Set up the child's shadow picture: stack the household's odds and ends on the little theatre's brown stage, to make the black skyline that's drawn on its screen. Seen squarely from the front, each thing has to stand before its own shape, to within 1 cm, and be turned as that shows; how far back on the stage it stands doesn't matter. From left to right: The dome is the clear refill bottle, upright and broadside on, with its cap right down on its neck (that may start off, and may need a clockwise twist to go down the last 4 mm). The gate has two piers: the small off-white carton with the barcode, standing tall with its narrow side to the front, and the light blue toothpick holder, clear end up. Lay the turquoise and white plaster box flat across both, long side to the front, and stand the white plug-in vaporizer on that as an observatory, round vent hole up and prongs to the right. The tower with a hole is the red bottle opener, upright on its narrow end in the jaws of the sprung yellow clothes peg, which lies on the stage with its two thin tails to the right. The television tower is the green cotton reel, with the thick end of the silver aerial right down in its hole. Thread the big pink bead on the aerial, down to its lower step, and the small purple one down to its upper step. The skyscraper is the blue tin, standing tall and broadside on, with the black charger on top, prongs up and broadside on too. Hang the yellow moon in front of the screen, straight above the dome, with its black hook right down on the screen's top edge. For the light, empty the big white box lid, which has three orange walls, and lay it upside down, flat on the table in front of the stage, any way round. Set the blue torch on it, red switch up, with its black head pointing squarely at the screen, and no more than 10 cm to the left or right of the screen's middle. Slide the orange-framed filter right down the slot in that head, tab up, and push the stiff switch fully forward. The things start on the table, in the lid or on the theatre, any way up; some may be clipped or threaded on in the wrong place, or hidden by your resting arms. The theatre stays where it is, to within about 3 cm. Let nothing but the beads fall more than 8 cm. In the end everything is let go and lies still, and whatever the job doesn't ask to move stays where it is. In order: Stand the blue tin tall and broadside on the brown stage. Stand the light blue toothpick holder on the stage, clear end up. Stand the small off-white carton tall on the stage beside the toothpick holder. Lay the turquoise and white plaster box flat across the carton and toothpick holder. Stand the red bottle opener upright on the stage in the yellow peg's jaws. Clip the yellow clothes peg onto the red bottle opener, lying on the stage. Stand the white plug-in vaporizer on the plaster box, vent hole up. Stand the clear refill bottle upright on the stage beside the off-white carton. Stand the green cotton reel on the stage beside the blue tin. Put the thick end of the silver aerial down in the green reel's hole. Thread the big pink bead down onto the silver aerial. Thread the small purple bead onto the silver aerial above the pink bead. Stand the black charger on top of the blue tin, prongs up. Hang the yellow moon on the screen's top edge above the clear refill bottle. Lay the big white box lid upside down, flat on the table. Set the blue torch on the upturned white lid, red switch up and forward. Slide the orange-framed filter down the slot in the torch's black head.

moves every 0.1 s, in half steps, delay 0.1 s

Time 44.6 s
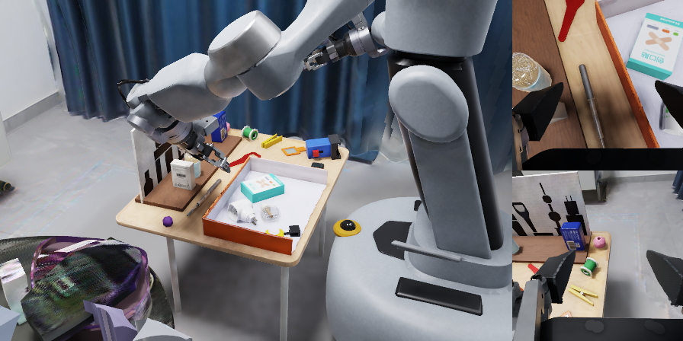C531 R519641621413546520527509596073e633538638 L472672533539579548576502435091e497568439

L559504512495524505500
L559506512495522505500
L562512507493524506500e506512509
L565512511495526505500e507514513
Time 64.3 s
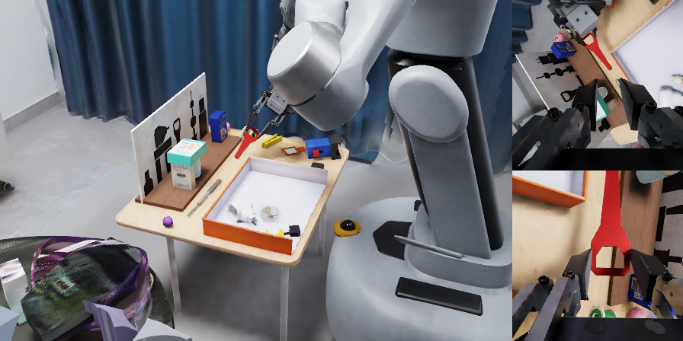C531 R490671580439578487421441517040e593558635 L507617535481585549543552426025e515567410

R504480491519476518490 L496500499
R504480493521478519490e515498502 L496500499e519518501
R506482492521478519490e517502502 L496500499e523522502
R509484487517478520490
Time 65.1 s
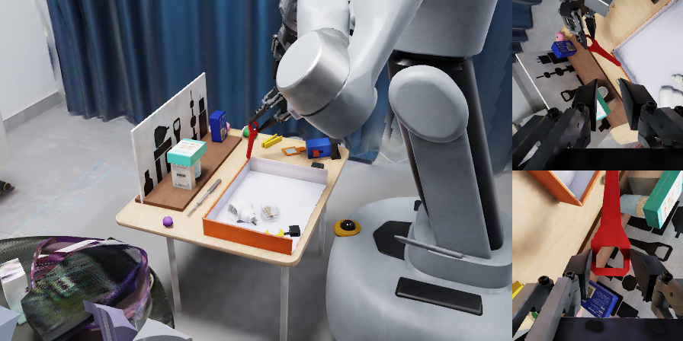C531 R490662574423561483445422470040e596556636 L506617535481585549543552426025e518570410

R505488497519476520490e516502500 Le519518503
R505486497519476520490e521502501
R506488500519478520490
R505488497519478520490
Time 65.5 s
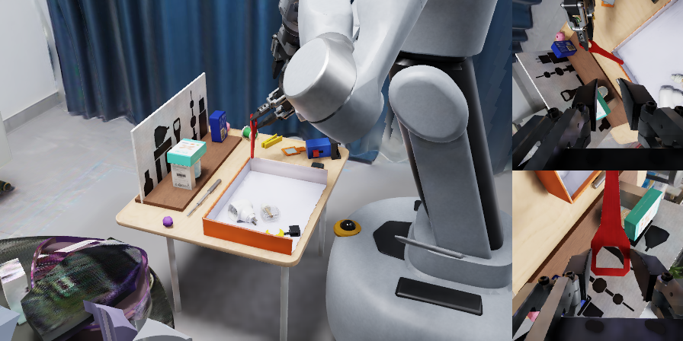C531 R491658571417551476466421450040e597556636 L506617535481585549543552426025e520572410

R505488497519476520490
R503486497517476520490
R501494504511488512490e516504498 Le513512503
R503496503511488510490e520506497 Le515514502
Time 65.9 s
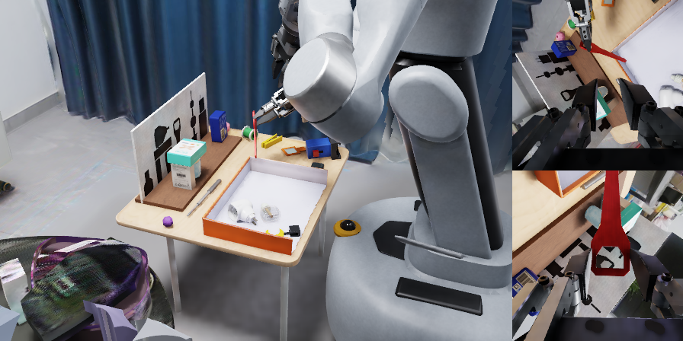C531 R492655568416543467487424436040e597555637 L506617535481585549543552426025e521572410

R504490499512484514490
R501492504511486512490
R502494501511486512490
R501488498514482515490e510504500
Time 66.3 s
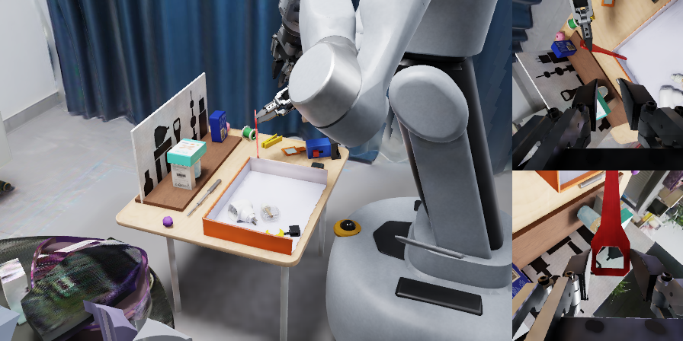C531 R493653567416538461500429430040e599556636 L506617535481585549543552426025e522574411

R502492500512484514490e514506499
R500496506504494507490
R500502508
hold
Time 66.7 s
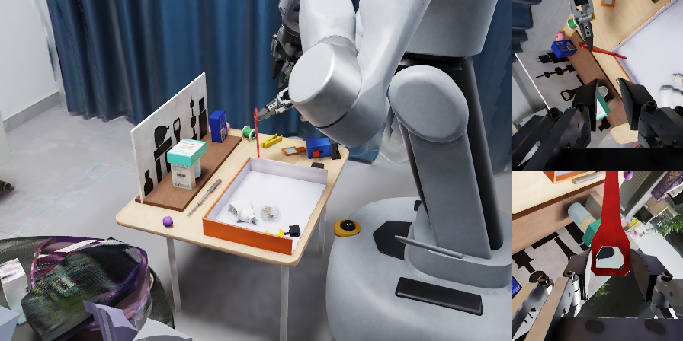C531 R493652566417535456512434426040e600556636 L506617535481585549543552426025e522574411

hold
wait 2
R503492495508490508490
R503486489516478516490
R502486493519474518490
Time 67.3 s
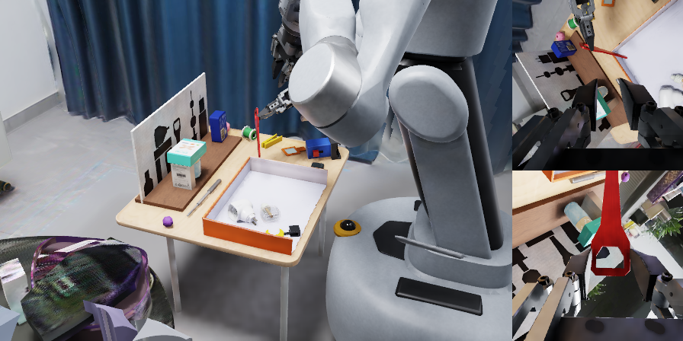C531 R494651565418533452519438424040e600556636 L506617535481585549543552426025e522574411

R501488496519474518490
R503488495519474518490e506502499
R502488493517474518490e508506498
R499486496517474518490
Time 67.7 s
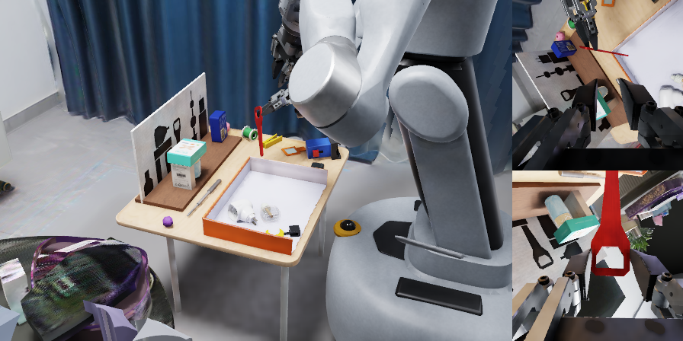C531 R495648561425529440543452423040e599555637 L506617535481585549543552426025e522574411

R499488496519474518490 Le509508502
R496484493519472518490 Le511510501
R501486487518472516490
R499484488518472516490e498502499
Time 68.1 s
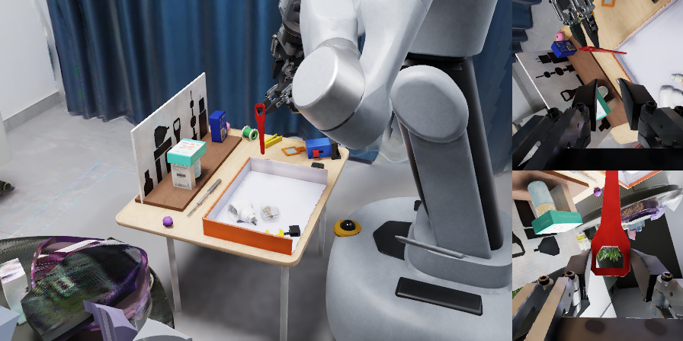C531 R496645560435529429564470429040e597554637 L506617535481585549543552426025e524575411

R500484485517472518490e500504498
R496482491516474516490
R500484490518472514490
R497480488518472516490
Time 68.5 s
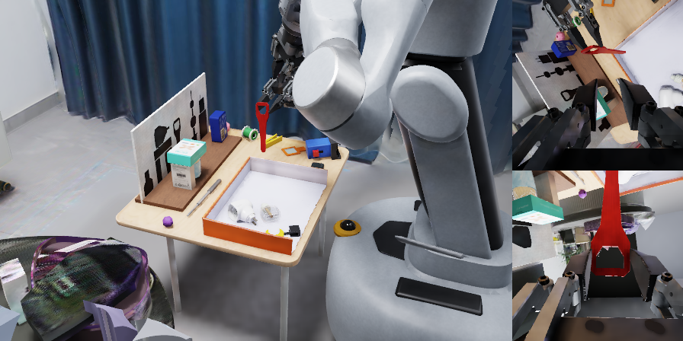C531 R498643557448532421580487442040e595553638 L506617535481585549543552426025e524575411

R500484485520470514490
R502482483520470514490e488496501
R498480482518470516490e490498500
R498478482518472514490
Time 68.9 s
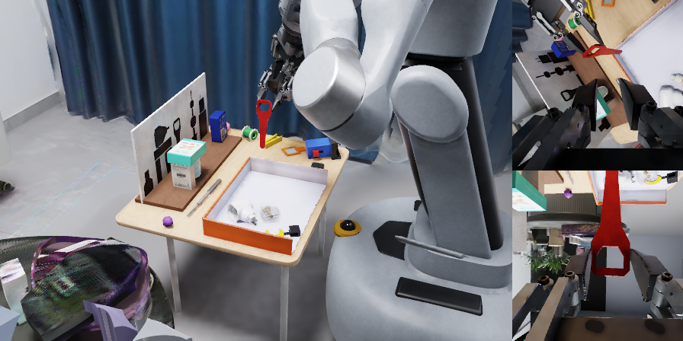C531 R500641554463540416592503461040e592550639 L506617535481585549543552426025e524575411

R498478482519472512490
R498476482519470512490
R503480481519470512490
R501480481519470512490
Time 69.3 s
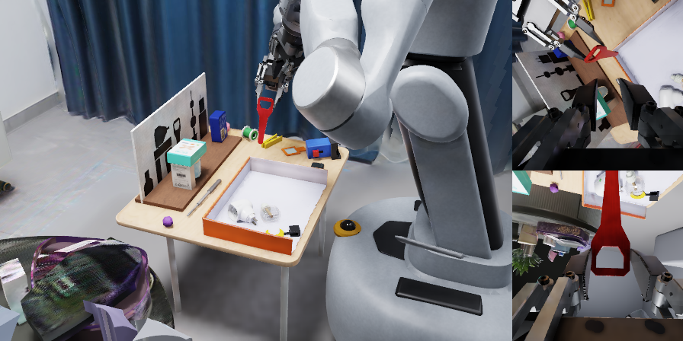C531 R500638552477550417597516483040e587547639 L506617535481585549543552426025e524575411

R503480481521470509490
R501478479521470509490
R503476479521470509490
R503478479523470509490
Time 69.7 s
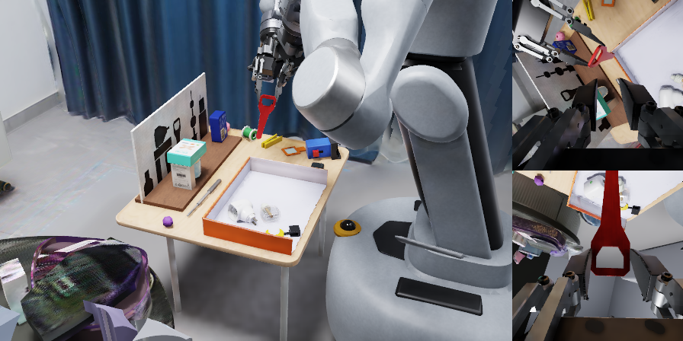C531 R502635549491562422597523507040e580543639 L506617535481585549543552426025e524575411

R505476478523470509490e444454500 Le509506502
R504476476523470509490e437444497 Le509506502
R507478480525470508490
R509480479524472504490
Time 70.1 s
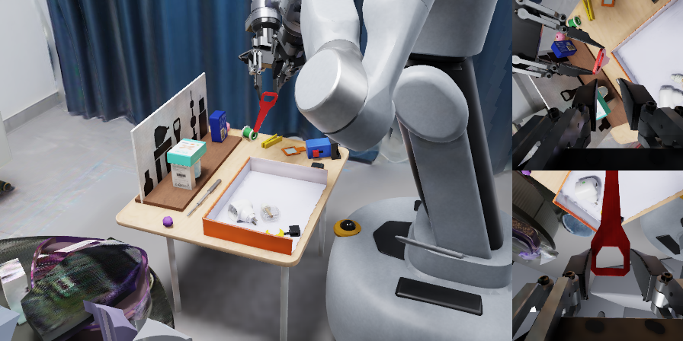C531 R503631546502575434591525532040e570535638 L506617535481585549543552426024e525576411

R505480480519476503490e440448484
R502482483516482504490e445442485
R504488493513486503490
R506490490511486501490
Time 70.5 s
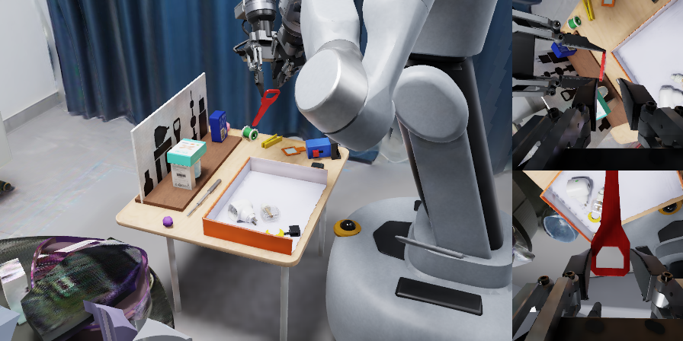C531 R504628543510583445585522548040e559526636 L506617535481585549543552426024e525576411

R504490491511488501490e460454481
R503488487511488503490e455442478
R505492495513488503490
R505496495506494500490
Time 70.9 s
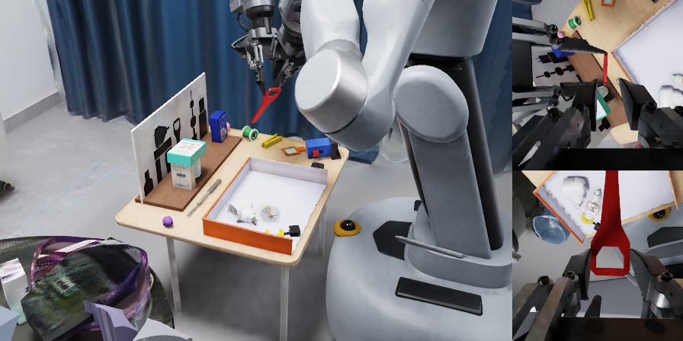C531 R504626541513587453580519557040e553519633 L506617535481585549543552426024e525576411

Re493486496
Re495488497
hold
hold
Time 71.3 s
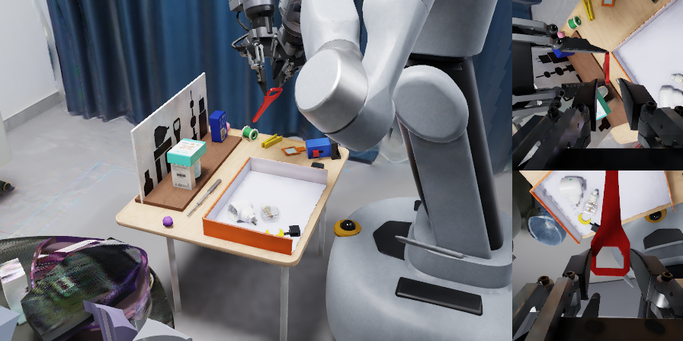C531 R505626541514588455579518559040e551516631 L506617535481585549543552426024e525576412

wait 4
L497520513
L493538522500502502500
L495544522
L497530513
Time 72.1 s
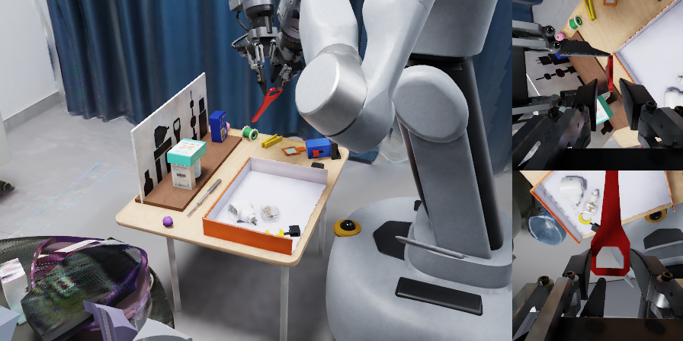C531 R505626541513588455579518559040e550516631 L505621538480584550542553426024e525578413

L499522511
L497520511
L499520511
L498516509e512512507
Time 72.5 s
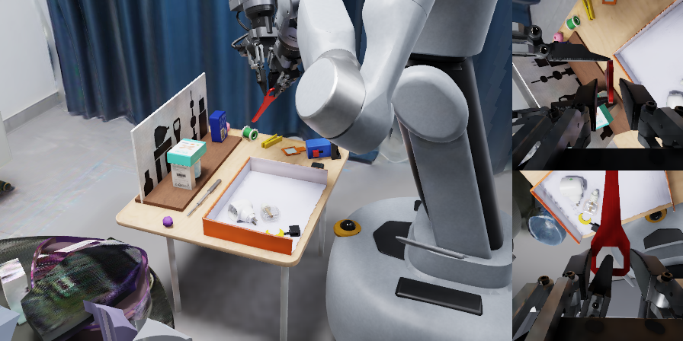C531 R505626541513588455579518559040e550516631 L504625541481585550542553426024e526580415

L500510506e514510505
L499510504
L498512507
L498510507
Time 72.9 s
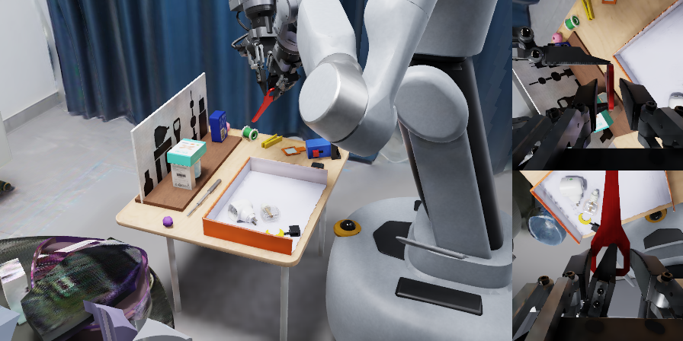C531 R505626541513588455579518559040e550516631 L503628542481585550542553426024e527581417

L501508504
L501508504
L501506504502500500475
L502502501500500500475
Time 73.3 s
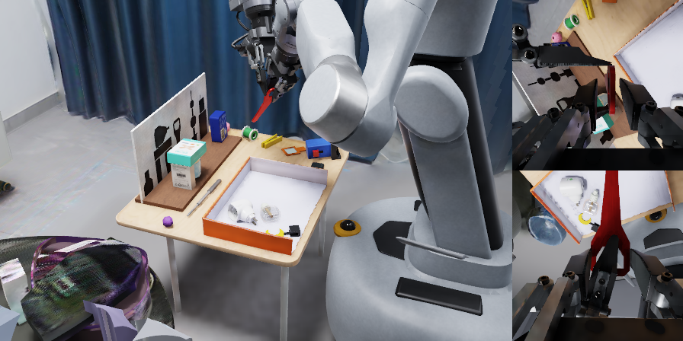C531 R505626541513588455579518559040e550516631 L503629543480584550542553426019e527582417

L502502500500500500486
hold
hold
hold
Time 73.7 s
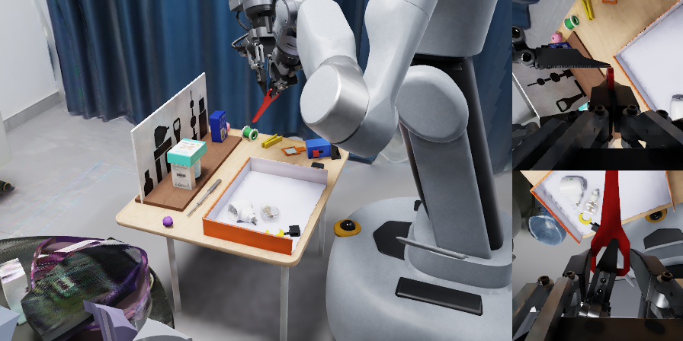C531 R505626541513588455579518559040e550516631 L503630543481584550542553427004e528582417

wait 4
R500500500500500500518
R500500500500500500518
R500500500500500500515
R500500500500500500505
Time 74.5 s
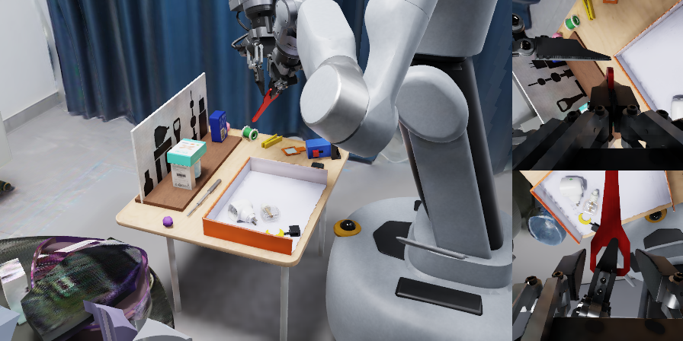C531 R505626541513588455579518559054e550516631 L503630543480584550542554427004e528582417

hold
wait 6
R497482511498502499500
R495466522495506497500
R491478537486518493493e528474520
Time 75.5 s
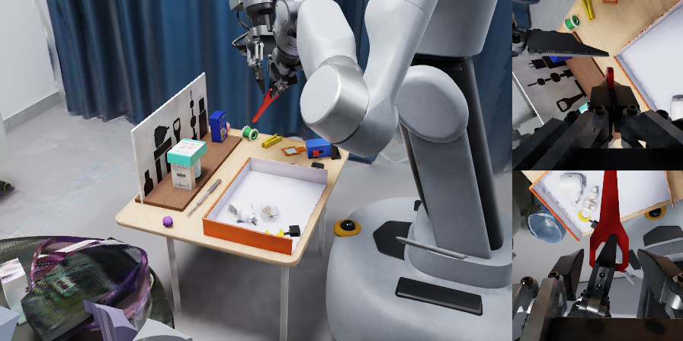C531 R505624541514587454580518558056e552515632 L503630543480584550542553427004e528582417

R498496542479526489492e534486522
R501518553482530486494
R501522545480530484500
R505524538480530484500
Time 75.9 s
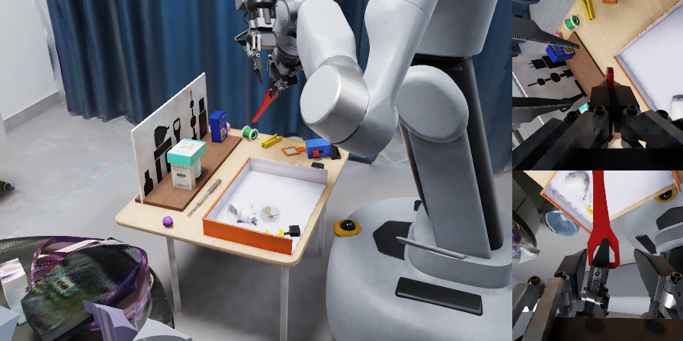C531 R505622548512578439590518540049e559514637 L503630543480584550542553427004e528582417

R503526538480530484500
R504524534480530484500
R502526534482532486500
R502524533482532486500
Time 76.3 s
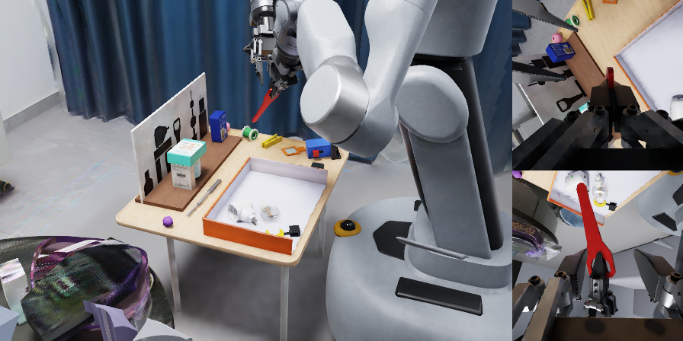C531 R505625553505566425598513518049e567521640 L503630543480584550542553427004e528582417

R506522532482532484500
R504524532482532484500
R503524530484532485500e548536509
R503524528486534485500e549536508
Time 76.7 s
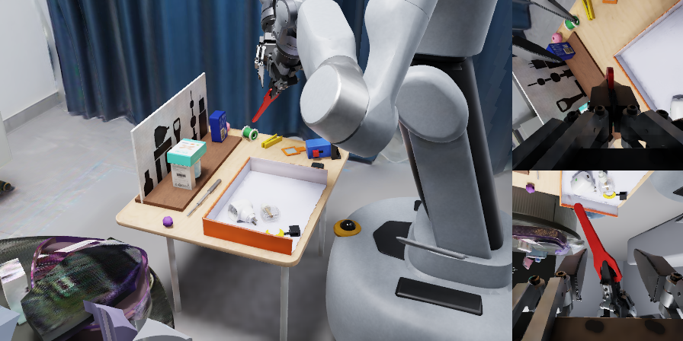C531 R505629558493555417600502494049e574527642 L503630543480584550542553427004e528582417

R504518526484534485500
R504520526484532485500
R505522528484532484500
R505522528485534483500
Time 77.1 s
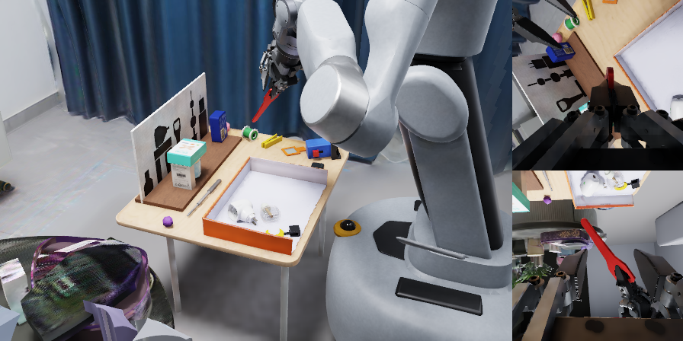C531 R505632563479546414595489471049e582532643 L503630543480584550542553427004e528582417

R505522528488534484500e546522503
R508520523485532483500e546522501
R505518521485532483500
R506520523488532484500
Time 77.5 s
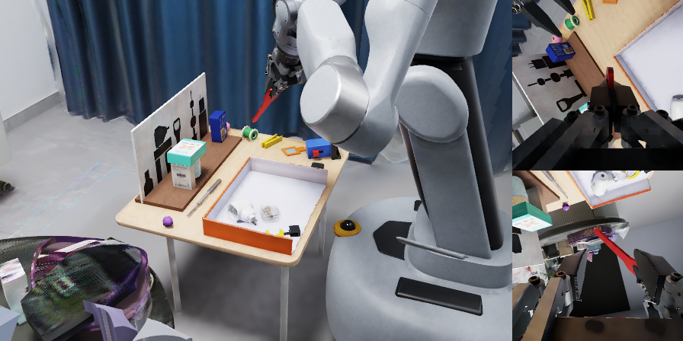C531 R505636567463540416583474451049e590536644 L503630543480584550542553427004e528582417

R508520523487532483500
R509520520487532481500
R507518521487532483500
R507518519487532483500
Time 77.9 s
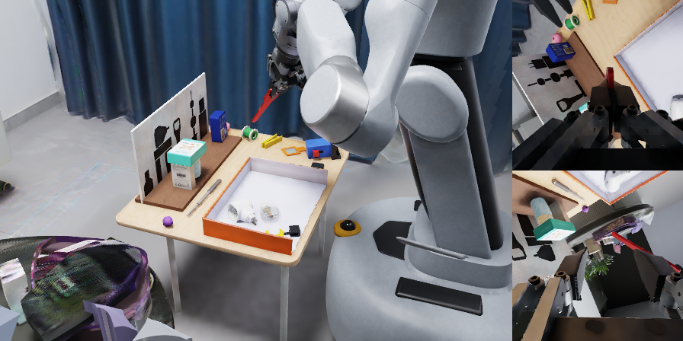C531 R505639572448538423565459436049e596537644 L503630543480584550542553427004e528582417

R509520518487532481500
R507510511493518489500
R509510510496514491500
R501510514493520487500
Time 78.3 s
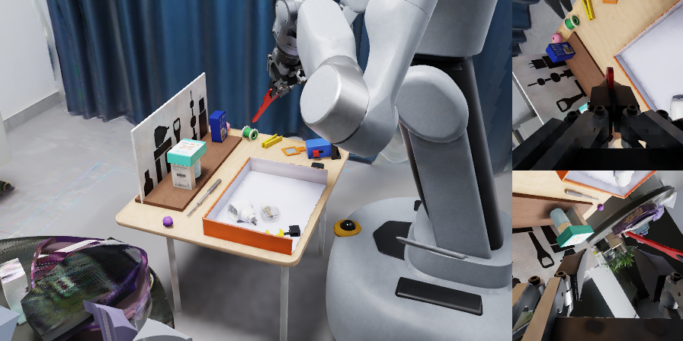C531 R505642575439539431547448429049e600538644 L503630543480584550542553427004e528582417

R507514513493520487500e526504498
R507510511493518489500e524504498
R505508513493518487500
R503510514495518487500
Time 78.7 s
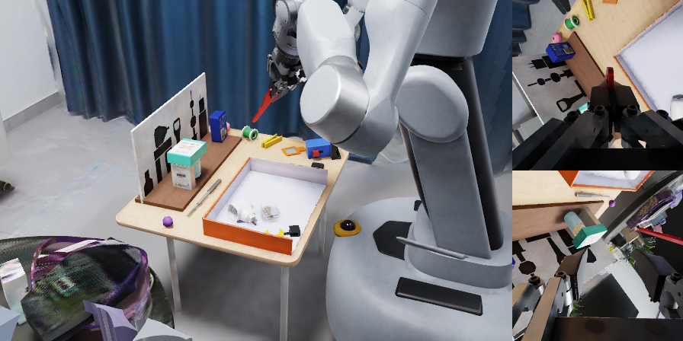C531 R506644578433541438532440426049e604539644 L503630543480584550542553427004e528582417

R502508510496514491500
R505504503497506497500
R503502503
R503502505
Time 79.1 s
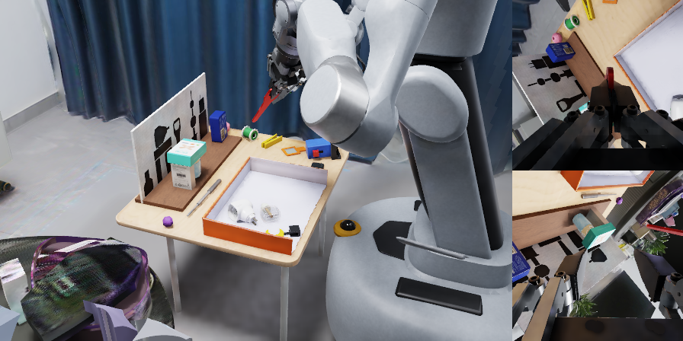C531 R506645579431543442523437426049e605538644 L503630543480584550542553427004e528582417

R501500506
R501500506
R501500504
R503502503
R503502503
R501502504
R501500504
R501500504
R501500504
R501500504
R503508512496514491500
R503514520491528482500
R510518516488530478500
R507516513487528481500
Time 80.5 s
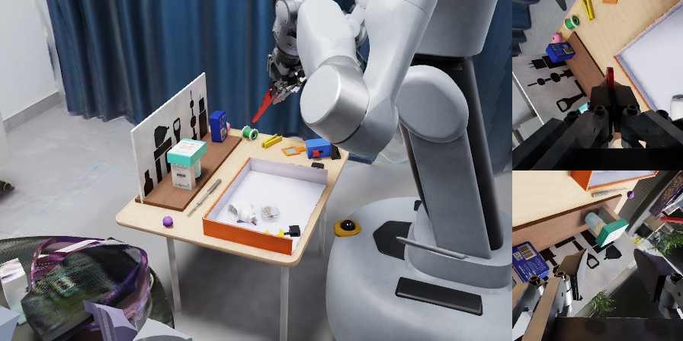C531 R506647582427547450507432427049e607538644 L503630543480584550542553427004e528582417

R506516515487528481500
R506516517488530478500
R508516516488530478500
R507514513486528479500
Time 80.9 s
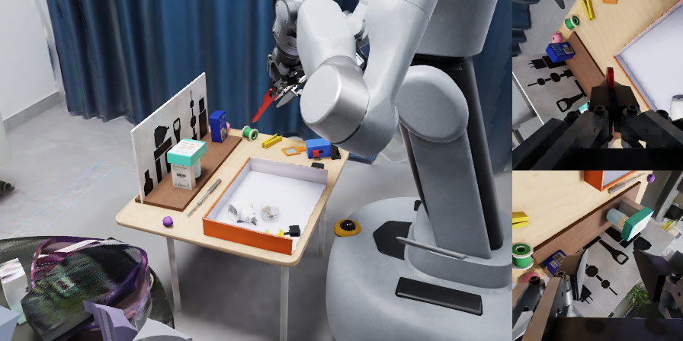C531 R506651587425554462480427435049e609537644 L503630543480584550542553427004e528582417

R506516515486528479500
R504516516486528479500
R506516515486526479500
R506516517488526478500
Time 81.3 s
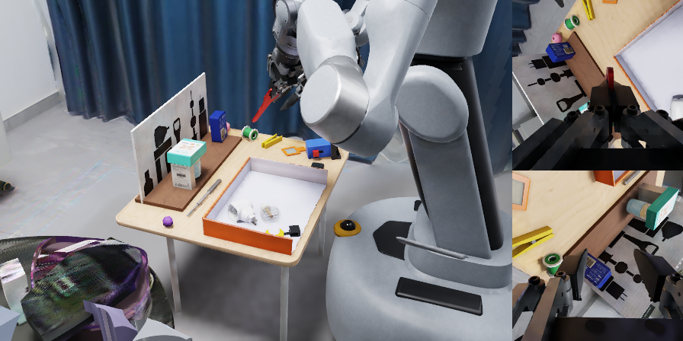C531 R507655591428563472455426449049e610537644 L503630543480584550542553427004e528582417

R505516519488528478500
R502516518486528479500
R502516518484526479500e505508497
R501516514484526479500e505510497
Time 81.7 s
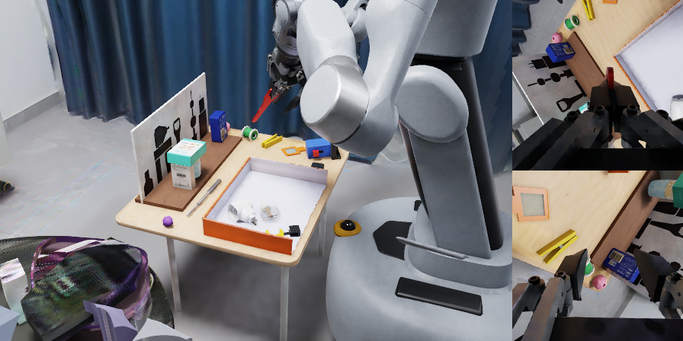C531 R509659596434572480434431468049e610537644 L503630543480584550542553427004e528582417

R500518518484528479500
R500518518484526479500
R501520520484526479500
R497518521484526479500
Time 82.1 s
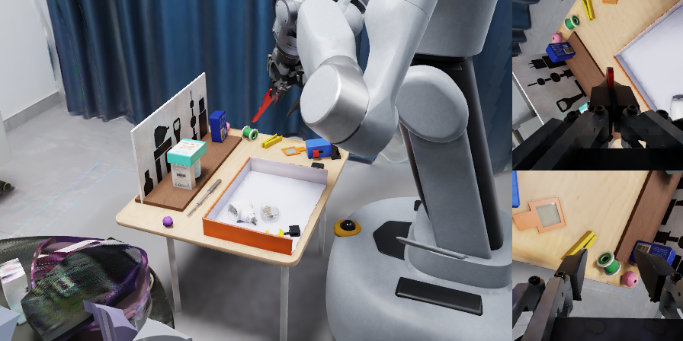C531 R510663600443580483419441492049e610539643 L503630543480584550542553427004e528582417

R497518521483526482500
R498520523483526482500
R500524525483526480500
R498522523483526482500
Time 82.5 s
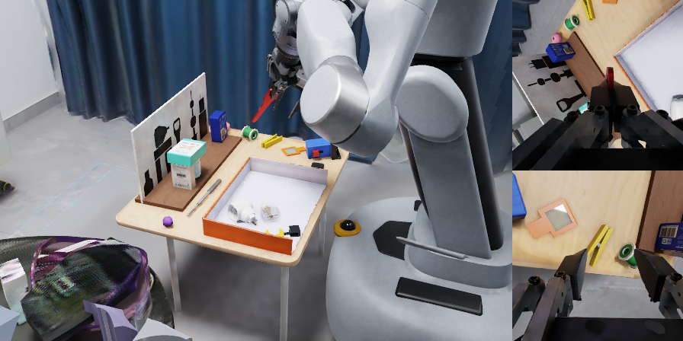C531 R511668603453586482412455516049e608541643 L503630543480584550542553427004e528582417

R497522528483528482500
R499526527481528482500
R499528527481526482500
R502532526481526482500
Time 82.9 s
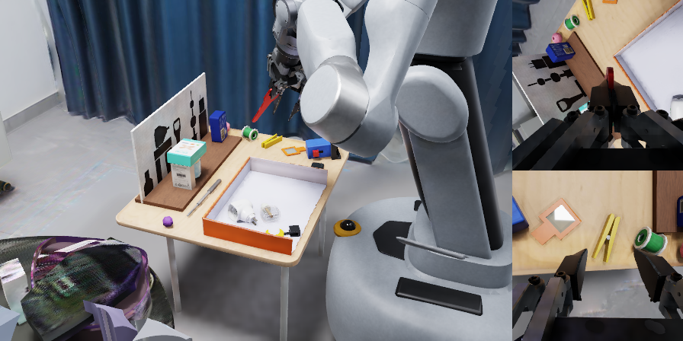C531 R512673608461589477412472539049e605543642 L503630543480584550542553427004e528582417

R500532525482526484500
R501530522483522488500
R500526518487516491500e495526489
R501524514492514492500
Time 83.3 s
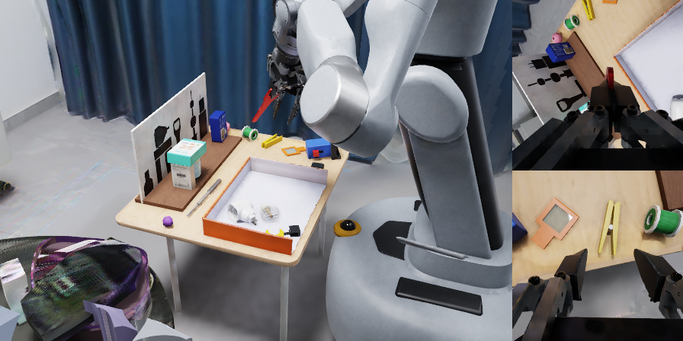C531 R512678612466589471418487556049e602547641 L503630543480584550542553427004e528582417

R497518505492512494500
R499518502492508494500
R499518502492508494500
R499518504492510494500
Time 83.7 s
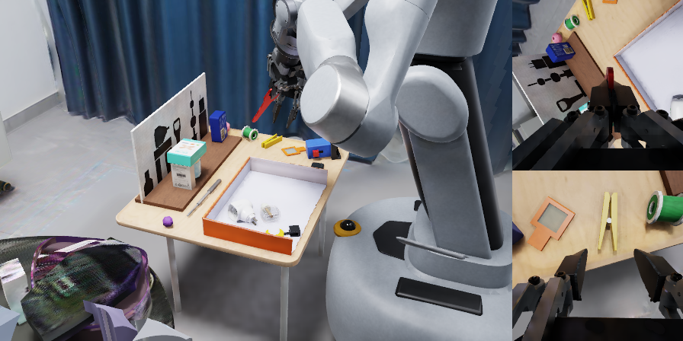C531 R512682613468589468422495563049e601551639 L503630543480584550542553427004e528582417

R500516502493510496500
R500512502497506497500
R502506500
hold
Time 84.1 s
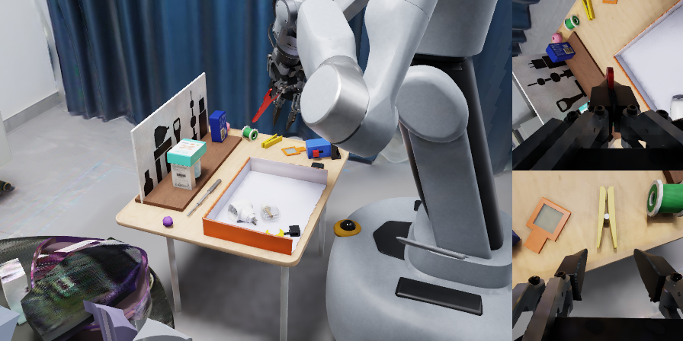C531 R512684613469589466426499567049e600553638 L503630543480584550542553427004e528582417

hold
hold
R496514493
R493524489
R495526489
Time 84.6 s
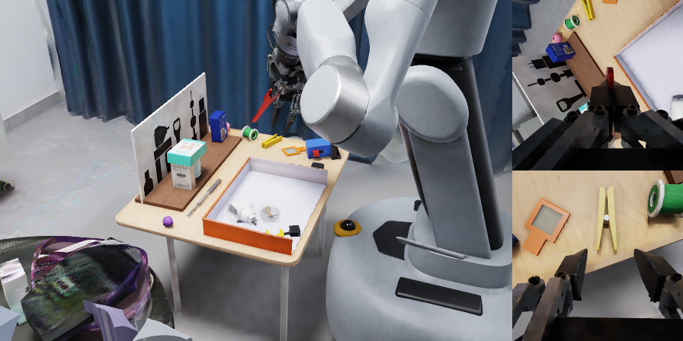C531 R511685612469589466426499567049e599554637 L503630543480584550542553427004e528582417

R500524494
R501516498500498500500
R501514498
R501516498
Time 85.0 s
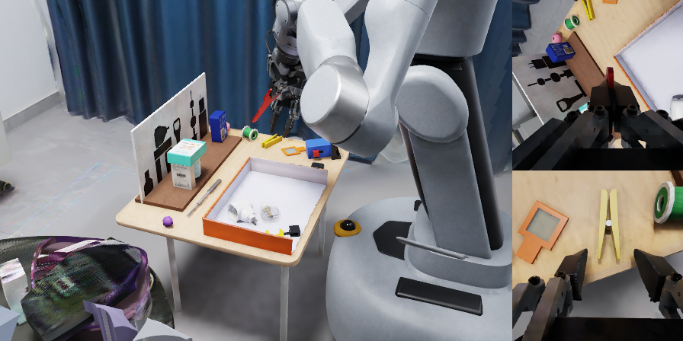C531 R510689611468588466425499567049e597557636 L503630543480584550542553427004e528582417

R500516494
R501512496
R502512500
R502512500
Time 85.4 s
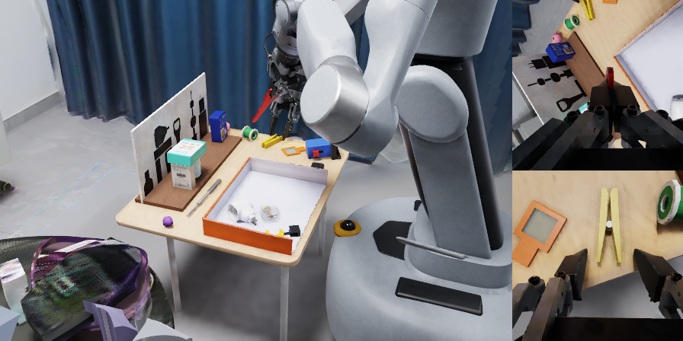C531 R509691610469588466425499567049e595558635 L503630543480584550542553427004e528582417

R503510497502500500460
R504506499502500500460
R503504497500500498463
R504504499500500498481
